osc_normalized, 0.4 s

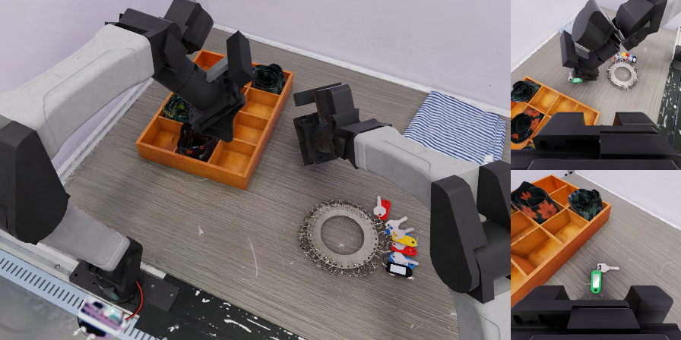R 414 82 23, 52 44 -73, 66 -75 3, 38. L 277 222 172, 29 -58 -76, -88 -48 3, 13. Camera -126 -3 719, 53 22 -82, 40 -92 1

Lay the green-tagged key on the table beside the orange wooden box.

[-0.079, -0.075, 0.236, 0.006, -0.010, 0.000, -0.03, 0.000, 0.000, 0.000, 0.000, 0.000, 0.000, 0.62]
